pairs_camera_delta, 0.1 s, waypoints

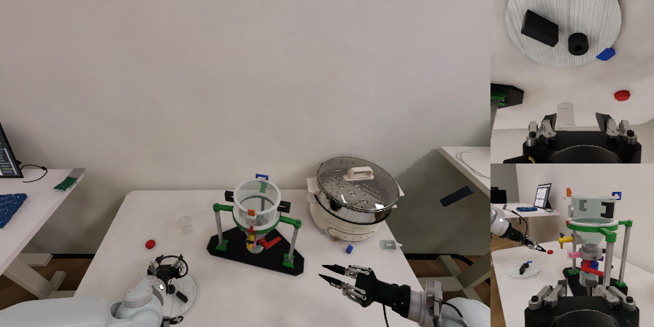R 216 295 629, -83 -11 55, 51 -56 65, 28. L -251 317 788, -7 -7 99, -100 2 -7, 61. Camera 833, -1 -76 -65

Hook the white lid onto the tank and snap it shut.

R: position x=+0 y=+0 z=+0 rotation rx=+0.1 ry=+0.0 rz=-0.1 grip=+1 | L: position x=+13 y=+28 z=-33 rotation rx=-3.5 ry=+9.6 rz=+8.0 grip=+1
